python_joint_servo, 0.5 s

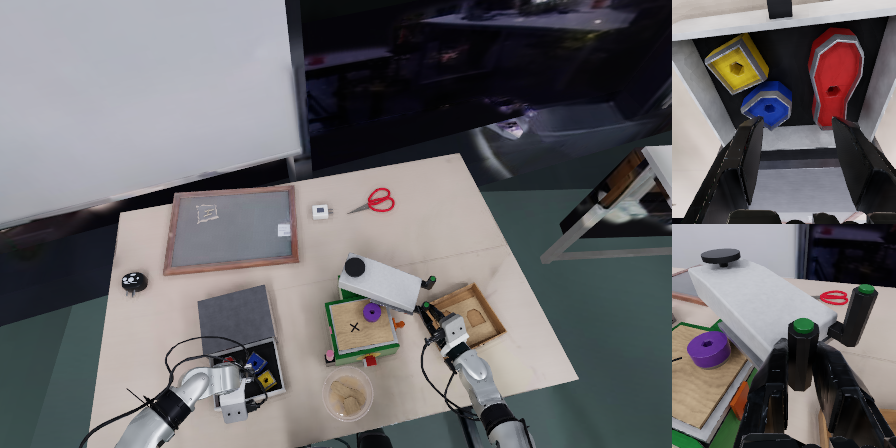R joints -37 -83 63 2 86 -23 16, 368 -212 163, 85 49 -18, 50 -87 0, 17. L joints -58 95 -63 -23 24 -39 -62, 222 215 87, 19 4 -98, -21 98 0, 45. Camera 73 -4 1067, 50 1 -87, 3 -100 1
right.servo_j([-0.645, -1.441, 1.099, 0.033, 1.492, -0.398, 0.273])
right.gripper.move(0.017)
left.servo_j([-1.010, 1.651, -1.105, -0.407, 0.424, -0.677, -1.088])
left.gripper.move(0.045)

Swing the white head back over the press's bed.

right.servo_j([-0.517, -1.515, 1.123, -0.198, 1.386, -0.582, 0.189])
right.gripper.move(0.012)
left.servo_j([-0.971, 1.570, -1.133, -0.740, 0.338, -0.290, -1.269])
left.gripper.move(0.001)
